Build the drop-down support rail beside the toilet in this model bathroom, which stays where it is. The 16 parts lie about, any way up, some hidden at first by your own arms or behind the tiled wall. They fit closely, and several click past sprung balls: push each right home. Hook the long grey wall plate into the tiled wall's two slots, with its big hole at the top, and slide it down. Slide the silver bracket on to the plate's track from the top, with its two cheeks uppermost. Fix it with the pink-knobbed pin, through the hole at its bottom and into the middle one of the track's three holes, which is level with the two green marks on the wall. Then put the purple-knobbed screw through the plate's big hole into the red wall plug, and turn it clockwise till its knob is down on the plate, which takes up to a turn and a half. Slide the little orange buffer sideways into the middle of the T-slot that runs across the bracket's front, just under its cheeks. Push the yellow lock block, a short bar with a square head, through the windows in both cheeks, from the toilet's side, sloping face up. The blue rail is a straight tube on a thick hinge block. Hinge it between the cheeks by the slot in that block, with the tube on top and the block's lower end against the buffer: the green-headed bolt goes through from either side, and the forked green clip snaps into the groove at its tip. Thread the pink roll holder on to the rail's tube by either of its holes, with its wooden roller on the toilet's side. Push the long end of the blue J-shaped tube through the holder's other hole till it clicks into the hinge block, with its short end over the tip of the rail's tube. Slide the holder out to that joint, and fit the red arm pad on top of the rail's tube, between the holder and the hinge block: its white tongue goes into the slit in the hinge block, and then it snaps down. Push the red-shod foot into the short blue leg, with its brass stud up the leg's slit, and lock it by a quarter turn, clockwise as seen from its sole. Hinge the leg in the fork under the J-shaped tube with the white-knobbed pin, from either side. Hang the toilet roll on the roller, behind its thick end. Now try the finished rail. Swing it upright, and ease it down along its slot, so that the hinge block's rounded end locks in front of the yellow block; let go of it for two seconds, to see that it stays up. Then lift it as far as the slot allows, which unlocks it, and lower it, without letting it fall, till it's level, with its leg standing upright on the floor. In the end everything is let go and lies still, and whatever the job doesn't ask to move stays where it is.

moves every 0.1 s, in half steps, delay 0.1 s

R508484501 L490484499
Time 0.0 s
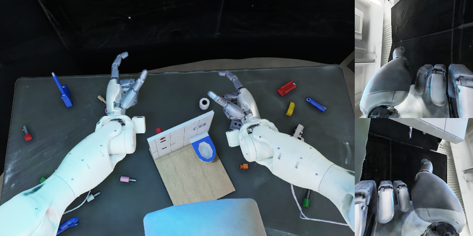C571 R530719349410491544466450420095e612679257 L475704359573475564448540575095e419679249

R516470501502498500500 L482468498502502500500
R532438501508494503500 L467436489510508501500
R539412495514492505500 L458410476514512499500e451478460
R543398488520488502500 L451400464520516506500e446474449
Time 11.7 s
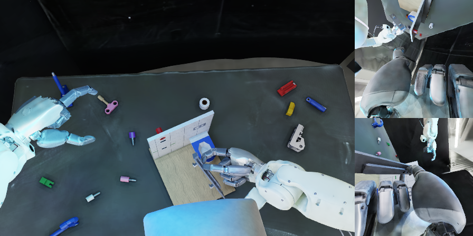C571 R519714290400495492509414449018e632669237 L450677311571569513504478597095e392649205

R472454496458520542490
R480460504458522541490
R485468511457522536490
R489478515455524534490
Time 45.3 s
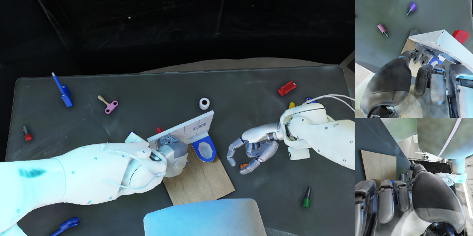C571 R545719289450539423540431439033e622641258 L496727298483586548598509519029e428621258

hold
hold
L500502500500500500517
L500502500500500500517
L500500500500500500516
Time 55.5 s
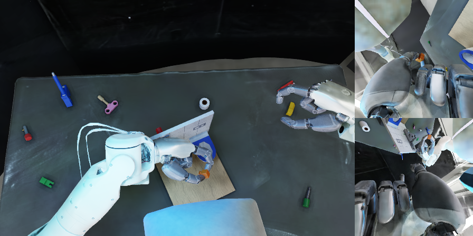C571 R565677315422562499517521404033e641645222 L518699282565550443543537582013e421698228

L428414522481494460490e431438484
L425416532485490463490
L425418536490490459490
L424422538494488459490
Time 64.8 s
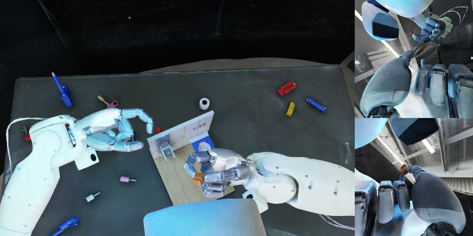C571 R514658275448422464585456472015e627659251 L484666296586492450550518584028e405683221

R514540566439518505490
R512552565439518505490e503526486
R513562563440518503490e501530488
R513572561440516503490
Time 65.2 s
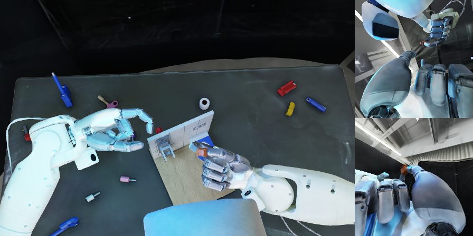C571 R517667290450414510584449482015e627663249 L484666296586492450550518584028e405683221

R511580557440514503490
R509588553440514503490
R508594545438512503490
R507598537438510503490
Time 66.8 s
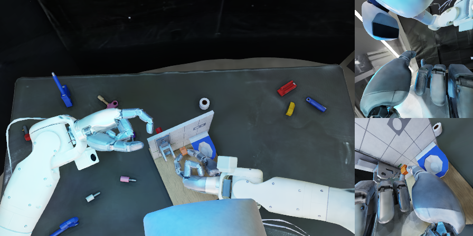C571 R507736302459528587590499543015e616680252 L484666296586492450550518584028e405683221

R480498498
R494500499
hold
hold
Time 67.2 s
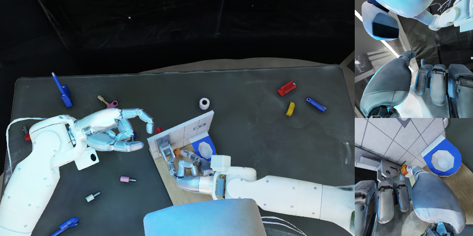C571 R503735302458530586590501544015e614681254 L484666296586492450550518584028e405683221

R498500496500502500490
R495500493502504500490
R494500495
hold
hold
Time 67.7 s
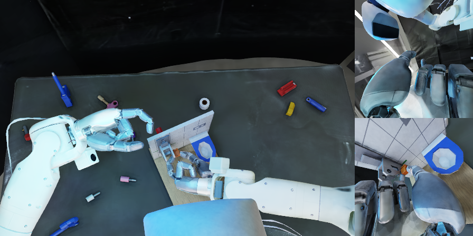C571 R502735301460529587591501542015e613682254 L484666296586492450550518584028e405683221

hold
R498500498
R494500497
R492500497
R494500497498502500490
R496500498
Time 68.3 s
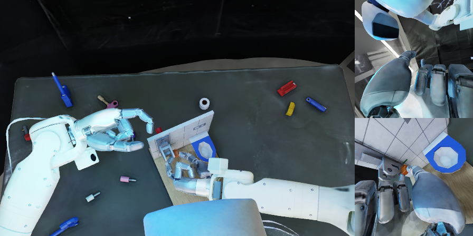C571 R501735301460529587591501542015e613682254 L484666296586492450550518584028e405683221

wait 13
R498498498
R496498500
R496500500
hold
R498502498
Re501512490
Re501512488
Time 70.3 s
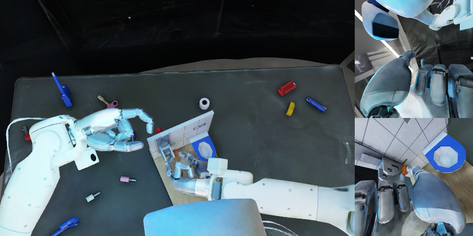C571 R501735301461530587591501541015e612683254 L484666296586492450550518584028e405683221

R498500496
R498498496
hold
R498498500
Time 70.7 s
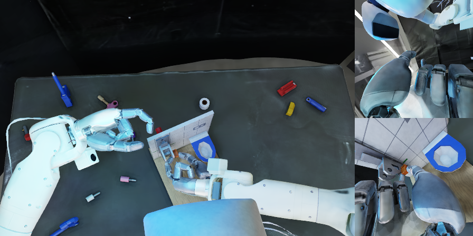C571 R501735300461530587591501541015e613684253 L484666296586492450550518584028e405683221

R500500502
R500502500
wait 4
R496500498500494498490
R492500495502488498490
R490500495502492498490
R488500495
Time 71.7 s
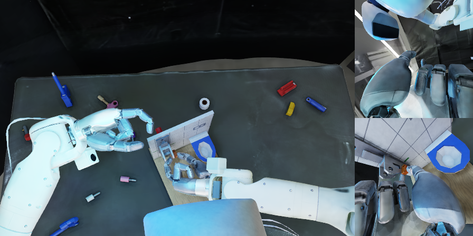C571 R500735300457530585589500545015e612683253 L484666296586492450550518584028e405683221

R489500493
R489500493
R490500495
R490500495
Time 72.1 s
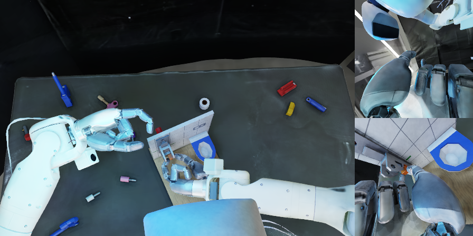C571 R498735299457530585589499545015e611684254 L484666296586492450550518584028e405683221

R494500495
Re501508492
Re501508492
hold
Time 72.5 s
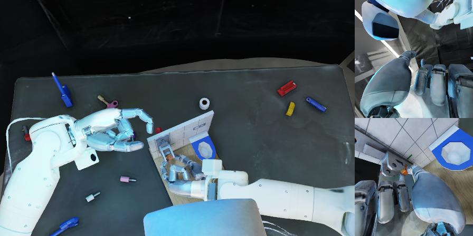C571 R497735299457529585589499546015e611685253 L484666296586492450550518584028e405683221

hold
hold
R496500498498498500490
R494500497496496500490
R494500497
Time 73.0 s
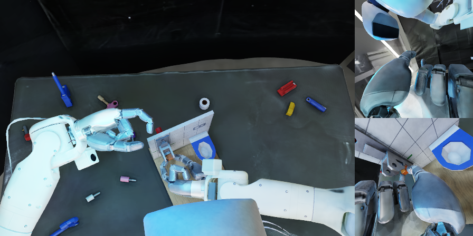C571 R497735299456530585589500546015e611685253 L484666296586492450550518584028e405683221

R494500497
R496500498
hold
hold
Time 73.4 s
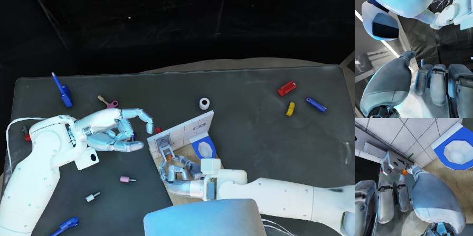C571 R496735298455531584588500547015e610685254 L484666296586492450550518584028e405683221

hold
R500500500500500500519
R500500500500500500519
R500500500500500500515
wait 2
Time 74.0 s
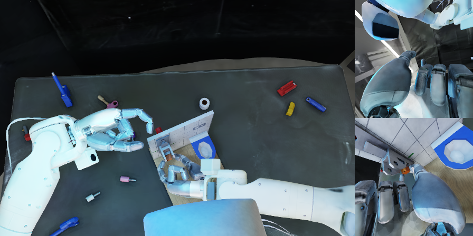C571 R496735298455531584588500547030e610685253 L484666296586492450550518584028e405683221

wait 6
R505498492 L496498500499500508500
R508494483 L490496501501500514500
R517492471 L507530487503498532500
R521488464 L529564470504498549500
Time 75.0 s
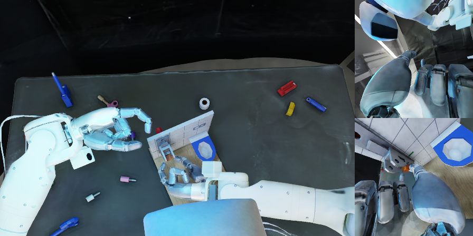C571 R497734295455531584588500547030e612685252 L484667296587501450548522585028e403680221

R524480474504502500500 L527590462505498557500e474452482
R525474486508502499500 L519602462507496557500e474452482
R549456512525508494500 L503608462511496557500
R571438534539514491500 L493610461511498555500
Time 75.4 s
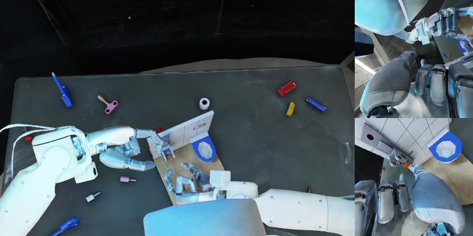C571 R503728291457526586589497546030e618681249 L489686288580538453534535587028e398672217

R580430547545516490500 L479608464513498553500
R580428551549516488500 L467606467518498552500
R578422549553516487500 L454604472522498552500
R576416545556514485500 L444600477524498550500
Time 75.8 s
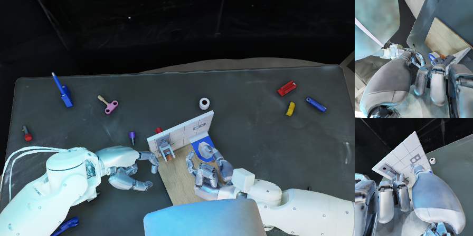C571 R519713301468496595592476530030e627673243 L484710280557572461518535592028e396667211

R571412538556512483500 L435594488528500551500
R565412532558510481500 L430590498530504551500
R558412521558508479500 L434588516532506549500
R553412515556508477500 L439586531534508545500
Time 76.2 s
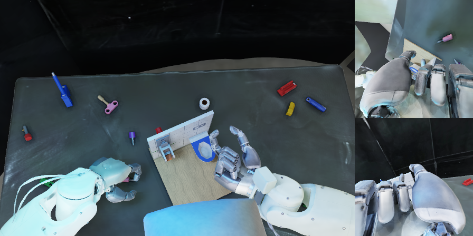C571 R534694309472459587589455507030e633665237 L470730279524595480509518598028e394663207

R543414508556506477500 L459582537529508533500
R538416501556504477500 L477580538522506524500
R531420493554504475500 L490558525511504513500
R525424488555504473500 L499536510e507516513
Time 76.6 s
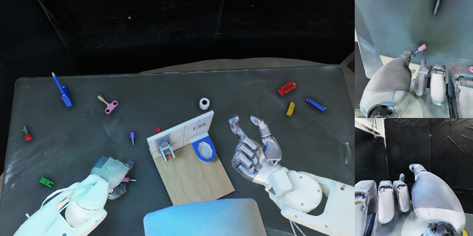C571 R542675309465432564580442482030e637658232 L462747287500600498512502599028e397671209

R518432483555502471500 L502516504e501502510
R514436479553502471500 L502502504
R510444477553500471500
R506452474553498469500
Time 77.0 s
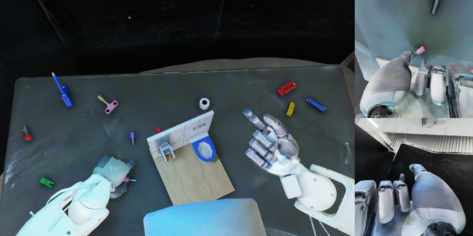C571 R545660305449421533566439456030e639654227 L462751287499600499512501599028e397673211

R502460472551500466500
R500466472551500466500
R498476474551498466500
R496482476549498464500
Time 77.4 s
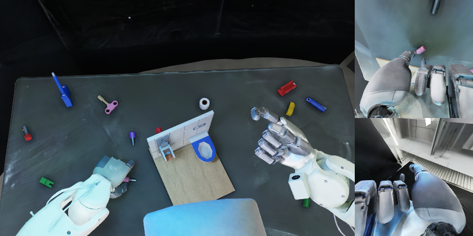C571 R545652299429429502552446434030e641650223 L462751287499600499512501599028e397673211

R498490480549500464500
R500498482549500462500
R501506486548500462500
R503512492546500462500
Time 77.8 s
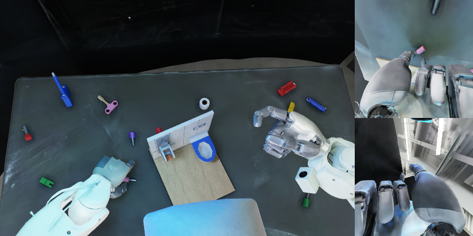C571 R545651294413456479540462417030e641648220 L462751287499600499512501599028e397673211

R506516501546500460500
R510522505546502460500
R517528514544504458500
R522530522544504458500
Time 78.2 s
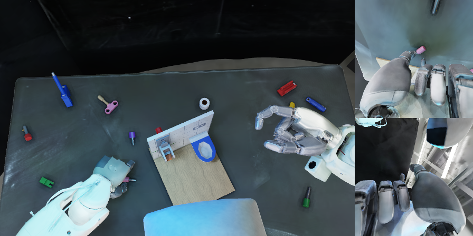C571 R546656294405494470531482407030e641647219 L462751288499600499512501599028e397673211

R529532533544506458500
R537534539542508456500
R546538550540510455500
R555540561538512455500
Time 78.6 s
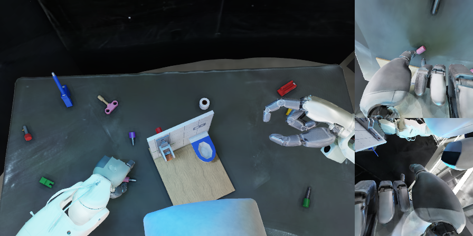C571 R553664301408535479524504403030e641647219 L462751288499600499512501599028e397673211

R553544561532512461500
R551548559527514468500
R529542537516508481500
R509534517505504492500
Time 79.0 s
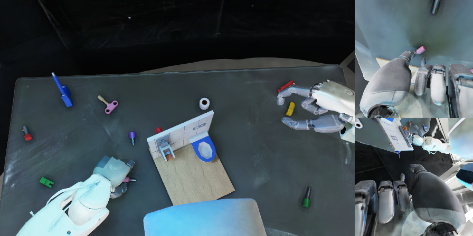C571 R564673313420560498518520404030e641647221 L462751288499600499512501599028e397673211

R501518506
R502504502
hold
hold
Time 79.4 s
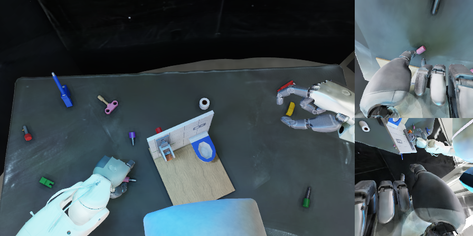C571 R565677315422562499517521404030e641647222 L462751288499600499512501599028e397673211

hold
L496518500502498500500
L494534499502496500500
L498528498
L500516498
L500512500
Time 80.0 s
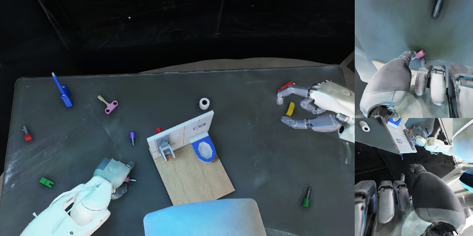C571 R565677315422562499517521404030e641647222 L461756288500600500510500599028e398675211

L500512500
L500508498
L500506498
hold
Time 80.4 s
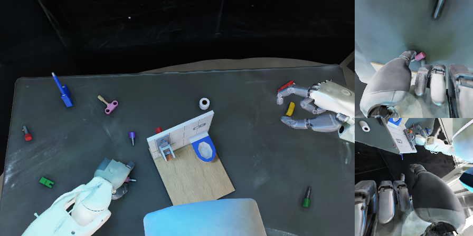C571 R565677315422562499517521404030e641647222 L461758288499600500510500599028e399676211

hold
hold
hold
L500500500500500500470
L500500500500500500470
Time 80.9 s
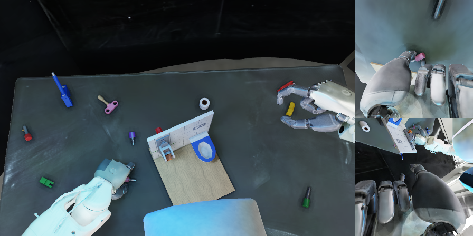C571 R565677315422562499517521404030e641647222 L461758287499600500510500599020e399676211

L500500500500500500489
L500500500500500500489
L500500500500500500489
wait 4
L500492500
L500484500
L500474500
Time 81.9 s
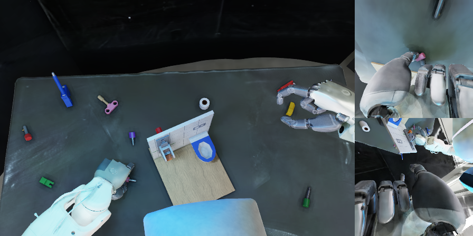C571 R565677315422562499517521404030e641647222 L461757287500600500510500599013e398675211

L498466500
L498468502
L498472502
L498484500
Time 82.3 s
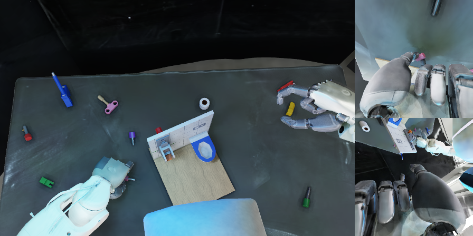C571 R565677315422562499517521404030e641647222 L461751287500600500511501599013e397672210

L498496500
hold
hold
R512488503 L495484508
R521474508500502498500 L491468515498498498490
